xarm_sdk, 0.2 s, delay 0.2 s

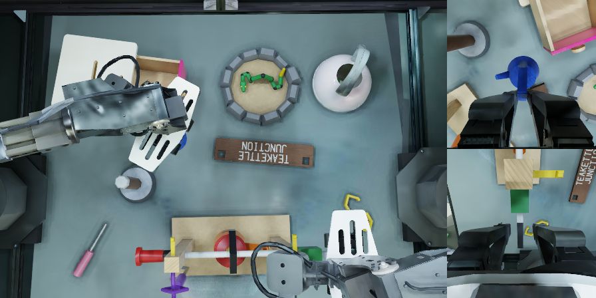R -91 -179 237, 1 0 -100, 100 1 1, 27. L 106 79 165, -1 3 -100, 88 -48 -2, 8. Camera 2 -8 858, 12 0 -99, -1 -100 0
right.set_servo_cartesian([-90.8, -179.3, 237.5, 179.5, -0.1, 90.7])
right.set_gripper_position(368)
left.set_servo_cartesian([105.8, 79.2, 164.7, -178.9, -1.2, 61.2])
left.set_gripper_position(108)

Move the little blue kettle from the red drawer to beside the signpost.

right.set_servo_cartesian([-90.8, -179.2, 237.2, 179.4, -0.1, 90.7])
right.set_gripper_position(380)
left.set_servo_cartesian([53.9, 67.8, 131.0, -179.4, -0.6, 41.6])
left.set_gripper_position(0)
